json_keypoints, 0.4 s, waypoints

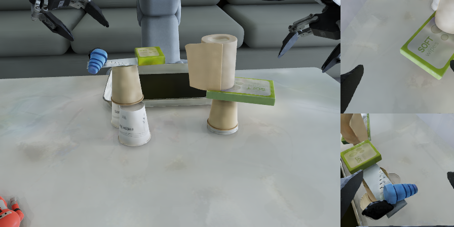R 511 -135 239, 36 70 -62, 89 -45 1, 100. L 516 268 168, 35 -63 -69, -89 -44 -5, 100. Camera 1055 -10 383, -86 3 -51, 4 100 -1
{"right": {"points": [467.9, -219.4, 312.8, 457.3, -108.2, 238.3, 564.6, -162.7, 239.0]}, "left": {"points": [473.3, 344.1, 250.3, 462.1, 241.3, 164.7, 569.7, 294.8, 171.0]}}

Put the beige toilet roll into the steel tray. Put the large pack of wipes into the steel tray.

{"right": {"points": [496.7, -118.5, 317.0, 439.4, -24.0, 240.8, 559.8, -27.2, 241.6]}, "left": {"points": [501.9, 321.2, 251.3, 446.4, 238.6, 161.2, 566.7, 242.0, 164.5]}}
